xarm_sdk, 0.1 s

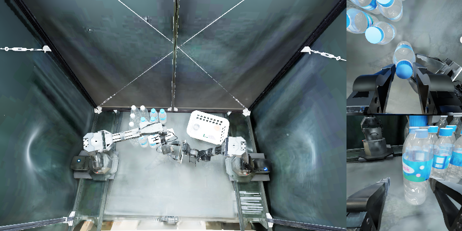R 91 30 111, 20 98 -1, 98 -20 1, 63. L 119 65 200, 0 0 -100, 36 -93 0, 28. Camera -230 13 1252, 45 -1 -90, 1 -100 2
right.set_servo_cartesian([91.4, 30.4, 111.1, 148.3, -89.1, 110.0])
right.set_gripper_position(844)
left.set_servo_cartesian([118.6, 65.5, 199.9, 179.8, 0.2, 21.1])
left.set_gripper_position(378)

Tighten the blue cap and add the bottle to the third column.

right.set_servo_cartesian([96.0, 4.0, 109.3, 151.2, -89.1, 105.9])
right.set_gripper_position(848)
left.set_servo_cartesian([161.5, 57.2, 195.8, 179.7, 0.2, 29.4])
left.set_gripper_position(217)
